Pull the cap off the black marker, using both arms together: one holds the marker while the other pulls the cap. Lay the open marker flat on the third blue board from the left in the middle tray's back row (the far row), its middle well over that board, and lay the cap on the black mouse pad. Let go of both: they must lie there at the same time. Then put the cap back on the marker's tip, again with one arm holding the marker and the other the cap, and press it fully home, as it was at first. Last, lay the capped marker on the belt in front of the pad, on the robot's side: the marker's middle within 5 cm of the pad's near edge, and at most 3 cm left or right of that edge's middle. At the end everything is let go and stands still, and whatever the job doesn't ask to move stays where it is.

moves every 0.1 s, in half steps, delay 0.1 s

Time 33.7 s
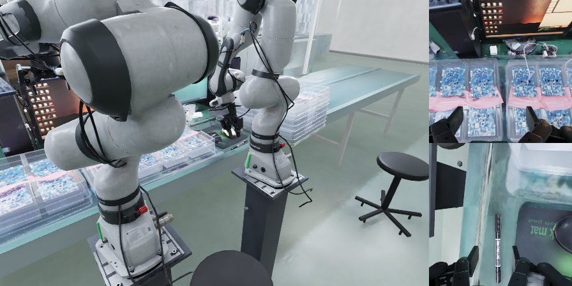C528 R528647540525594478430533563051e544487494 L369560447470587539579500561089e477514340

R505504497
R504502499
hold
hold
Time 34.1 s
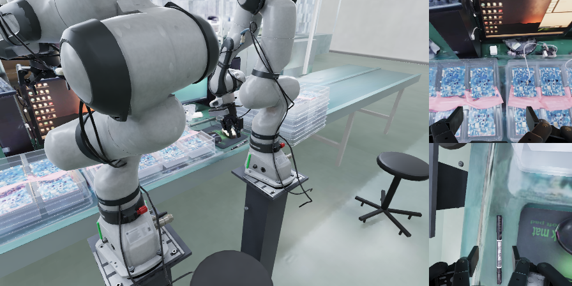C528 R528647539525594477430534563051e544487494 L369560447470587540579500561089e477514340

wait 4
R490492500e504498491
R472474496e510494473
R463464492e515492466
R467468491e513494468
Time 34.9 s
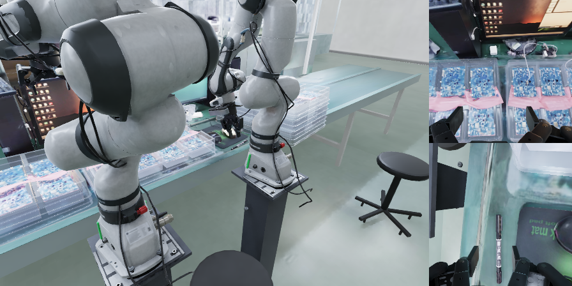C528 R527646539524594478430533563051e545487493 L369560447470587540579500561089e477514340

R478476493
R488486494
R495492495
R497494495
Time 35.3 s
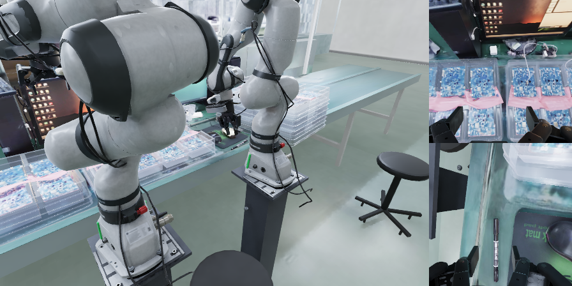C528 R525643539523595478429532563051e546486490 L369560447470587539579500561089e477514340

R495496495
R496496499
R497498503
R497498505
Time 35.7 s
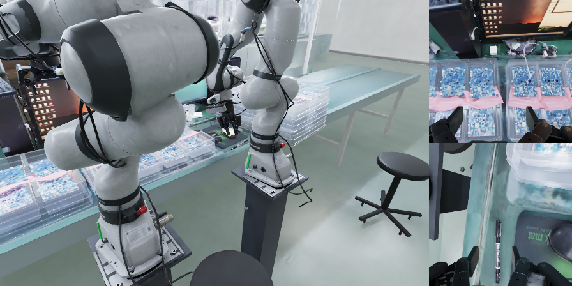C528 R525643538524594477429533562051e546486489 L369560447470587539579500561089e477514340

R499500504
hold
hold
hold
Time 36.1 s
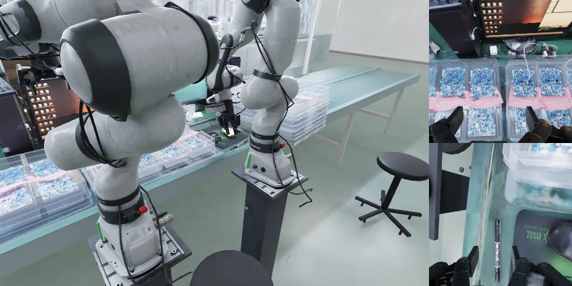C528 R524642538524594478430533563051e546486489 L369560447470587539579500561089e477514340

hold
R501510496502500501469
R502518489503500503469
R502528483505498505472
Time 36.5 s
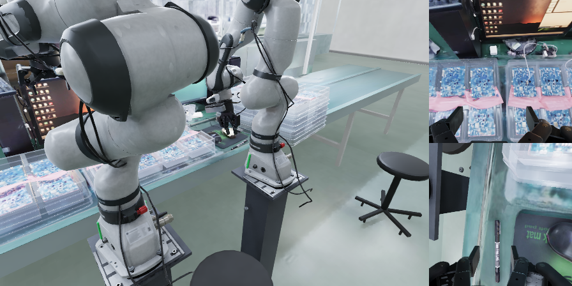C528 R524642538524594477430533563043e546486490 L369560447470587540579500561089e477514340

R501538479508498508483
R500546475511498510493
R502548475511498510500
R502548475511498510500
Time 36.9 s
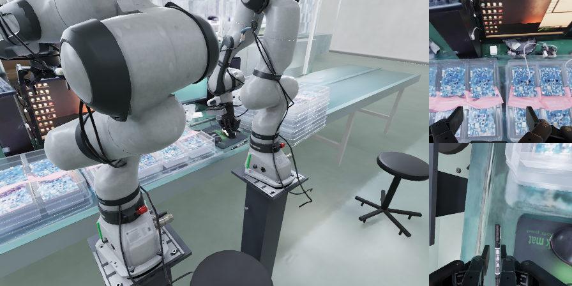C528 R524647535521596480429530564020e546487491 L369560447470587540579500561089e477514340

R503546477511498510500
R503544479511496510500
R504540481510496508500
R503536487508496506500
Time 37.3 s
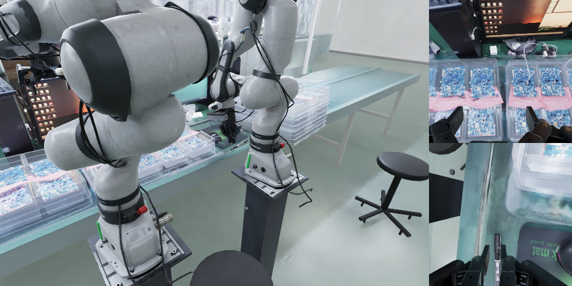C528 R524652532518597483428525565020e544487493 L369560447470587540579500561089e477514340

R504534491507496504500
R503530495505496503500
R503528497505496503500
R502526500505498503500
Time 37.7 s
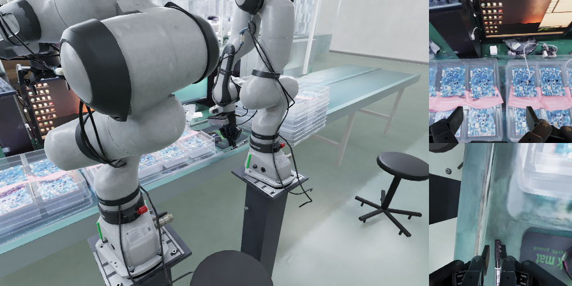C528 R525655530517597484428524565020e542488496 L369560447470587540579500561089e477514340

R502524500505498503500
R500520502
R500518502503496503500
R500516502503496503500
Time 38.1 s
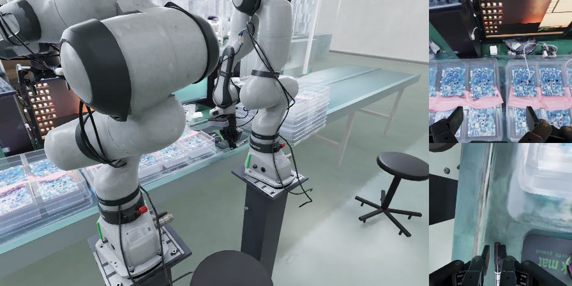C528 R525657530517597484428524565020e540489499 L369560447470587540579500561089e477514340

R499514504505496503500
R499514504505496503500
R499514504505496503500
R497512505503496503500
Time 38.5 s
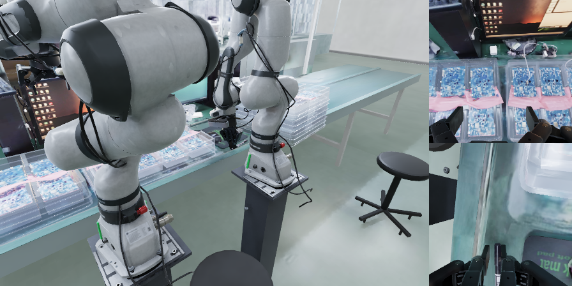C528 R525658530518597484428524565020e540489500 L369560447470587540579500561089e477514340

R497512505503496503500
R497510505503496503500
R495508505503496505500
R495508505503496505500
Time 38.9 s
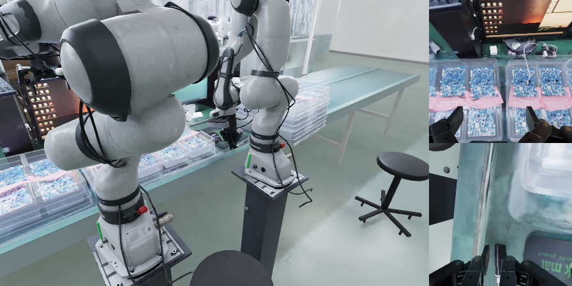C528 R525659530517597484428524565020e539490500 L369560447470587540579500561089e477514340

R499508502
R502506500
R504504499
R504504499
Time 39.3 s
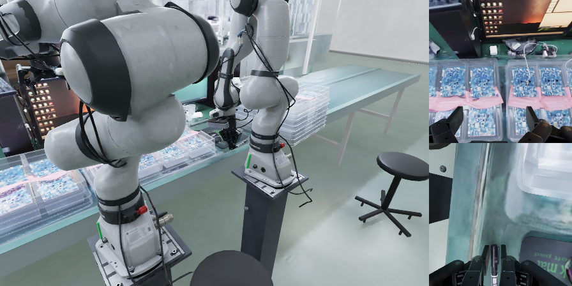C528 R525659531517597485427522565020e539490501 L369560447470587540579500561089e477514340

R504504499
R503504497
R503504497
R503504497
R503504497
R503504497
R503504497
R503504497500500502480
R503504497500500502480
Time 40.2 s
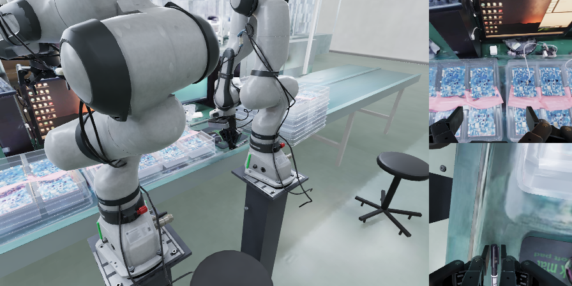C528 R525659531516598485427522565017e539490501 L369560447470587540579500561089e477514340

R503504497500500500483
R503502497500500500491
R503502497500500500491
R503502497500500500491
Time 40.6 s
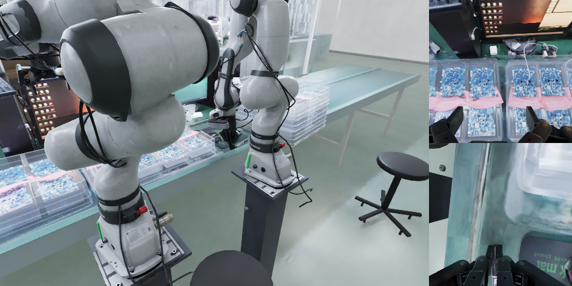C528 R525659531516598486427522564010e539490501 L369560447470587540579500561089e477514340

R503502497
R503502497
R503502497
R503502497
R498474500497502497491
R491446506495504495491
R481404507492510492491
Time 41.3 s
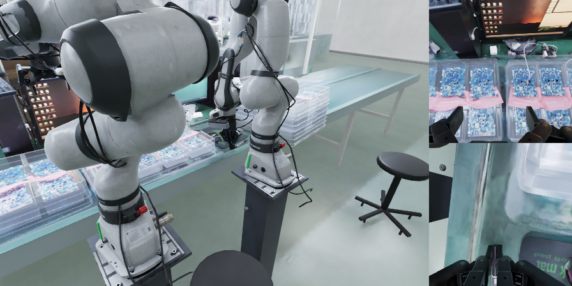C528 R525659531517597485427523564010e540489499 L369560447470587540579500561089e477514340

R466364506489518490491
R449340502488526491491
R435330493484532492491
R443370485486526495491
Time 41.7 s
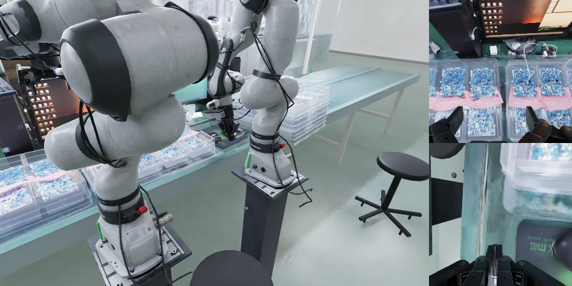C528 R522645534521595479434530569010e546486489 L369560447470587540579500561089e477514340

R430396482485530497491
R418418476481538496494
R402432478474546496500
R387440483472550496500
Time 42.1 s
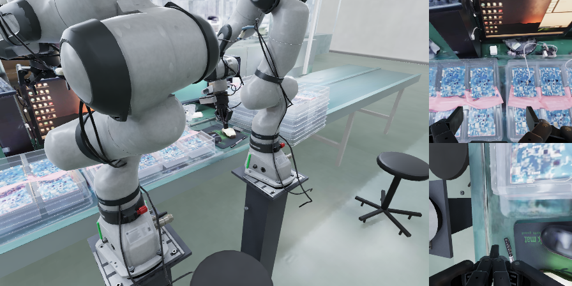C528 R515631534519594471447535577000e551485481 L369560447470587540579500561089e477514340

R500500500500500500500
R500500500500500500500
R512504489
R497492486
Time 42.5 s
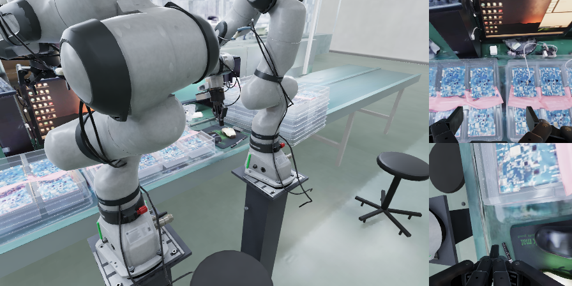C528 R511629535518593467454537581000e549486484 L369560447470587540579500561089e477514340

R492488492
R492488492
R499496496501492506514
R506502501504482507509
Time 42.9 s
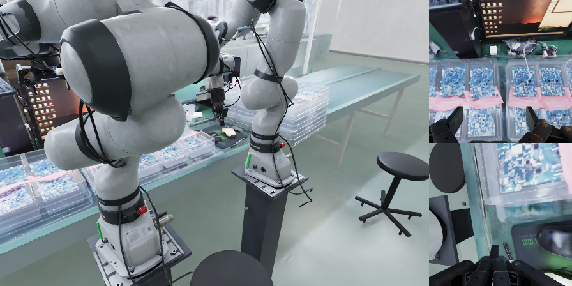C528 R511629535518593467454537581001e549486484 L369560447470587540579500561089e477514340

R518514506506468509523
R529522508509462510513
R526518504506468509513
R525516502506470507518
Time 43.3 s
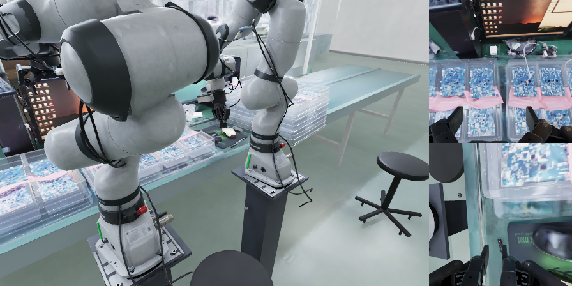C528 R514633537519594473442533575026e549486484 L369560447470587540579500561089e477514340

R522512505506470507515
R520510506506472507515
R517508504506476507507
R513504501504482507500
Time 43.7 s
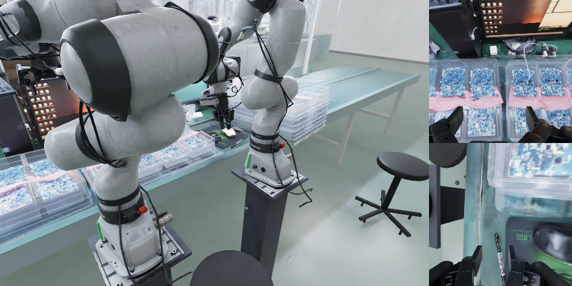C528 R517635539520595478433530568041e549486484 L369560447470587540579500561089e477514340

R513502501503482505510
R513502501503482505510
R515504503503480505507
R515504501503482505500
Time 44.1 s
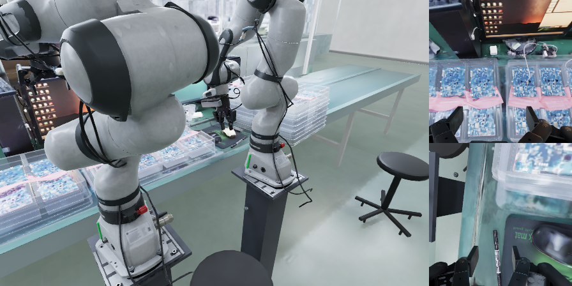C528 R518637540520596481428528564051e549486484 L369560447470587540579500561089e477514340

R510500500503486505500
R505496497501492504500
R503494497501494504500
R503492497
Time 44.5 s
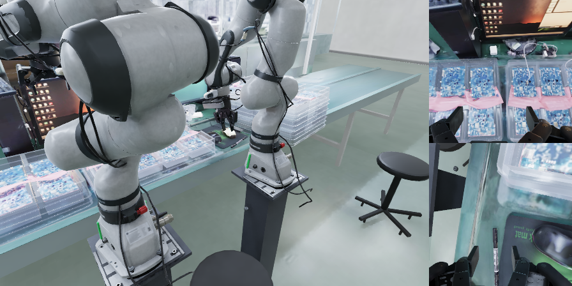C528 R519638540520596483425526561050e550486484 L369560447470587540579500561089e477514340

R503492497
R503492495
R501494496
R501496498
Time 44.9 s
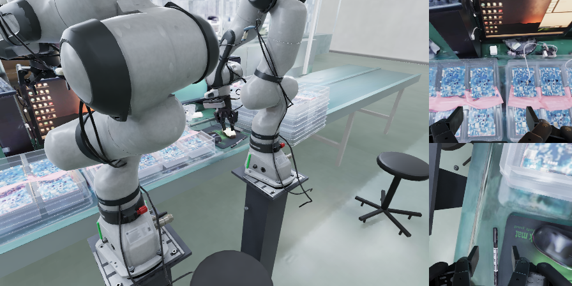C528 R519637540519597483423525559050e550485483 L369560447470587540579500561089e477514340

hold
hold
hold
hold
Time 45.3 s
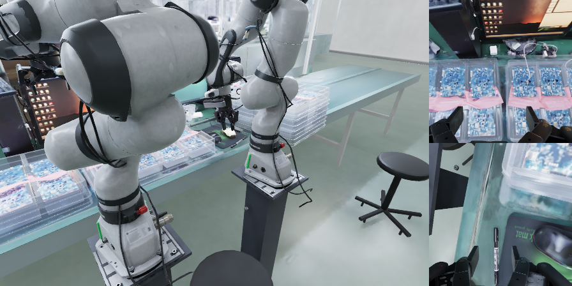C528 R520637540519597484423525559050e551485483 L369560447470587540579500561089e477514340

hold
R510512508e490502517
R529532520499500496500e479504542
R539544526e474506553
R532540521e475506551
R517530512
R506518507
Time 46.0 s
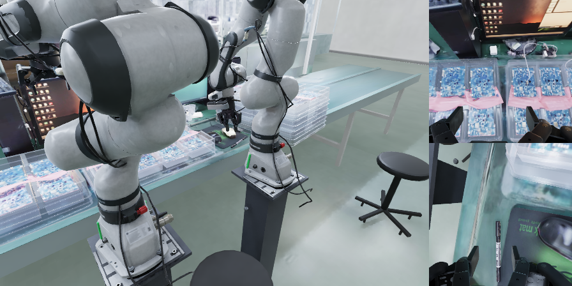C528 R524641542519597484424525559050e550486485 L369560447470587540579500561089e477514340

R498510509
R496506509
R496506509
R498504509
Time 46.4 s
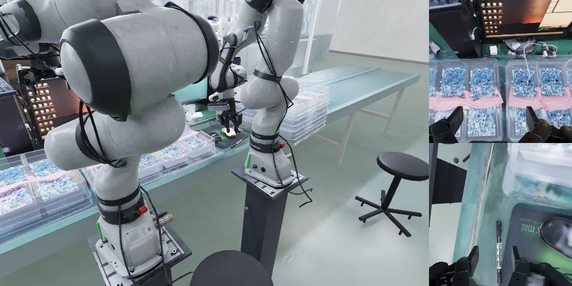C528 R525642542520597484424526559050e549486487 L369560447470587540579500561089e477514340

R497504507
R497504505
hold
hold
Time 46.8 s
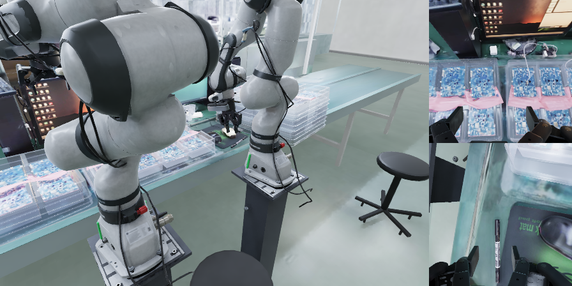C528 R525642543520597483424526559050e548486489 L369560447470587540579500561089e477514340

hold
hold
hold
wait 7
R501506494502500501474
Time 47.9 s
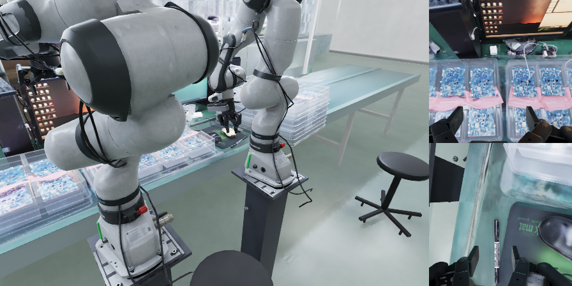C528 R525643543521596483423526559050e548486489 L369560447470587540579500561089e477514340

R502514489505500503474
R502526481505500505477
R504534474506500507487
R506540472506502507500
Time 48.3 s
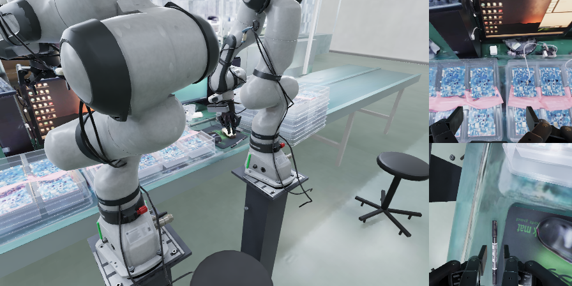C528 R524644543519597486422523558025e547486489 L369560447470587540579500561089e477514340

R508542471506502507500
R508544473506502507500
R508544473506502507500
R509542475503504505500
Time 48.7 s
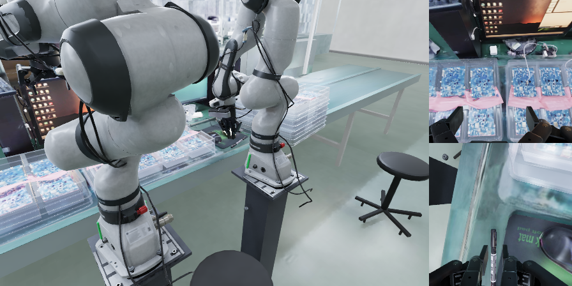C528 R524650539514599490421517558024e546487492 L369560447470587540579500561089e477514340

R509540477503504505500
R511536485
R512532489
R511528493
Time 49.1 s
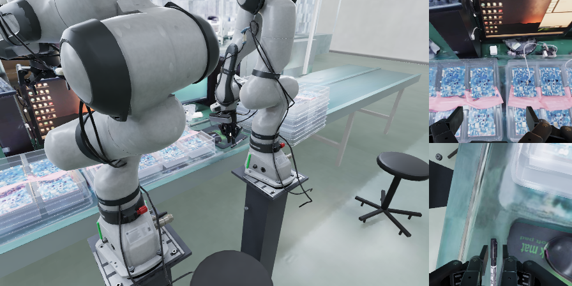C528 R524654536511599491420514558024e544488496 L369560447470587540579500561089e477514340

R511526495
R512524497
R512522499
R510520500
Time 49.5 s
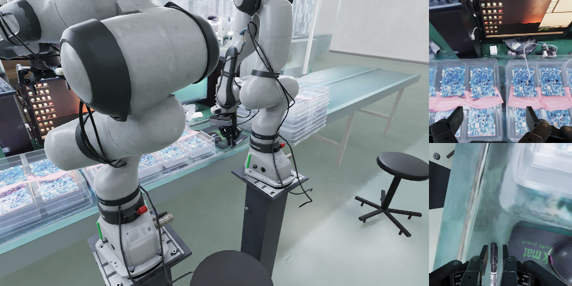C528 R524657536511599492420514558024e542489499 L369560447470587540579500561089e477514340

R511516502
R509514502
R509512504
R507512504
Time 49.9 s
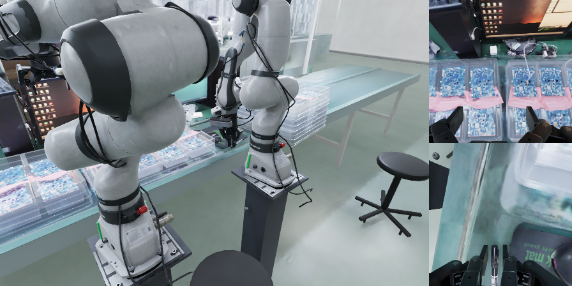C528 R524658535511599491420514558024e541489501 L369560447470587540579500561089e477514340

R507512504
R507512504
R507510504
R507508504
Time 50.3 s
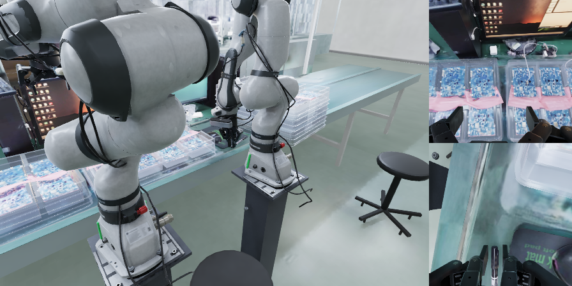C528 R524659535511599491420514559024e540490501 L369560447470587540579500561089e477514340

R508508506
R506508507
R505506505
R505506503
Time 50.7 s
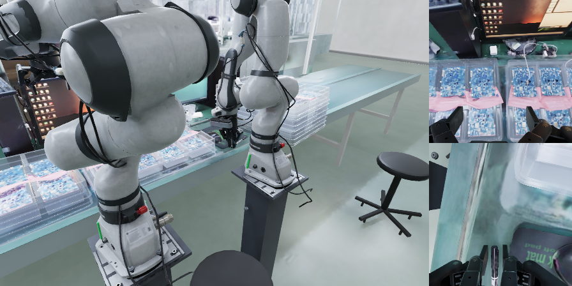C528 R525659535511599491421514559024e540490502 L369560447470587540579500561089e477514340

R502504501
R502502501
hold
hold
